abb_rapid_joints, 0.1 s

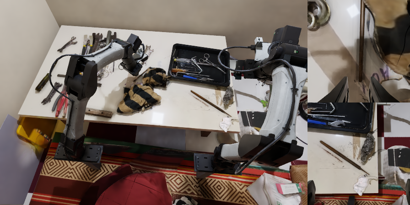R joints -13 78 99 -83 -6 -12, 282 -368 311, 48 -1 -88, 1 -100 2, 98. L joints -24 127 106 -54 2 11, 443 110 61, 21 -14 -97, -58 -81 -1, 25. Camera -183 -30 863, 49 2 -87, 8 -100 2
T_ROB_R: MoveAbsJ [-13.1,77.8,99.3,-83.1,-5.8,-12.4], vmax, fine, tool0;
T_ROB_R: g_MoveTo 98.2;
T_ROB_L: MoveAbsJ [-24.4,127.3,105.6,-53.6,2.5,11.0], vmax, fine, tool0;
T_ROB_L: g_MoveTo 25.2;

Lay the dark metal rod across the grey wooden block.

T_ROB_L: MoveAbsJ [-24.6,128.2,105.9,-53.5,3.0,11.8], vmax, fine, tool0;
T_ROB_L: g_MoveTo 24.9;
